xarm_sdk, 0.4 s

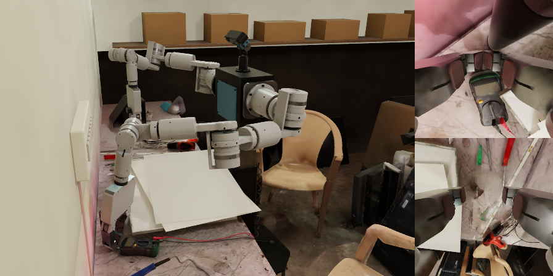R 451 -383 149, 0 -1 -100, -1 -100 1, 101. L 718 381 7, 16 -14 -98, -69 -73 0, 15. Base. Camera 853 1629 876, -36 -87 -34, -92 38 0
right.set_servo_cartesian([451.1, -383.1, 148.6, 179.7, 0.1, -0.4])
right.set_gripper_position(850)
left.set_servo_cartesian([717.8, 381.0, 7.0, -179.8, -12.1, -43.3])
left.set_gripper_position(126)
base.move(0.0, 0.0, 0.0)

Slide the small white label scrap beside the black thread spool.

right.set_servo_cartesian([451.0, -383.4, 148.4, 179.6, 0.2, -0.4])
left.set_servo_cartesian([713.7, 376.2, 6.8, -180.1, -10.8, -44.5])
left.set_gripper_position(127)
